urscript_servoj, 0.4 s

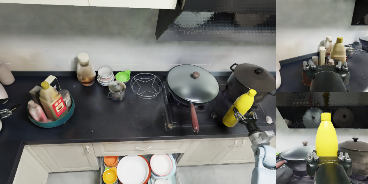R joints -116 5 109 75 82 -18 -22, 586 -669 260, 100 4 1, 4 -100 1, 67. L joints 73 27 -39 -57 -103 17 57, 611 539 266, 84 -46 -29, -48 -87 -1, 74. Camera 1 2 1070, 64 -10 -76, -6 -100 7
servoj([-2.0289, 0.0879, 1.8961, 1.3066, 1.4284, -0.3069, -0.3921]) # right
rq_move(90) # right
servoj([1.2661, 0.4790, -0.6770, -0.9921, -1.7907, 0.2909, 0.9919]) # left
rq_move(72) # left

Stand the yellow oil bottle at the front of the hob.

servoj([-2.0831, 0.1039, 1.8163, 1.2729, 1.4600, -0.1841, -0.3851]) # right
rq_move(190) # right
servoj([1.5316, 0.5280, -0.7535, -0.8456, -1.8731, 0.2186, 1.0077]) # left
rq_move(71) # left
